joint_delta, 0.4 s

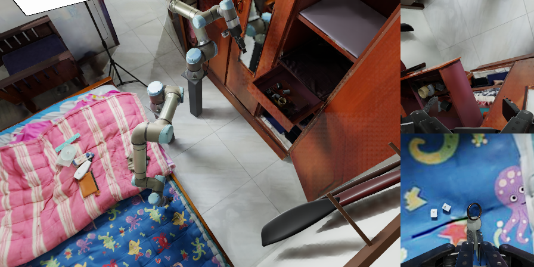R joints 33 -21 76 -137 -81 -30, 514 -680 -81, 5 21 -98, 45 87 21, 6. L joints 78 -129 114 -110 -86 -66, 366 286 639, 58 -4 -82, -67 55 -50, 88. Camera 976 -817 1888, -30 33 -89, 75 66 -1

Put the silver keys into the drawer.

R500492502506500500494 L500500500500500500499
